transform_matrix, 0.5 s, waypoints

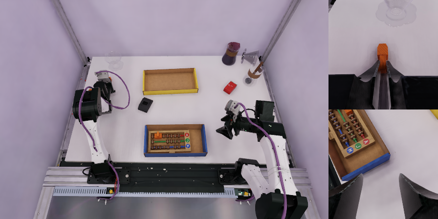R 191 -207 171, 41 78 -47, 88 -47 -1, 58. L 548 384 21, 98 8 -16, 9 -100 0, 9. Camera -179 25 966, 49 2 -87, 1 -100 -2
right matrix: 0.234 0.880 0.413 0.191 0.413 -0.475 0.777 -0.207 0.880 -0.011 -0.475 0.171; gripper: 0.058
left matrix: 0.160 0.085 0.983 0.548 0.014 -0.996 0.084 0.384 0.987 0.000 -0.160 0.021; gripper: 0.009

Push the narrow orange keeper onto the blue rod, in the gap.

right matrix: 0.248 0.879 0.407 0.190 0.407 -0.476 0.780 -0.207 0.879 -0.028 -0.476 0.170
left matrix: 0.310 0.086 0.947 0.528 0.022 -0.996 0.083 0.374 0.950 -0.005 -0.311 0.061; gripper: 0.000
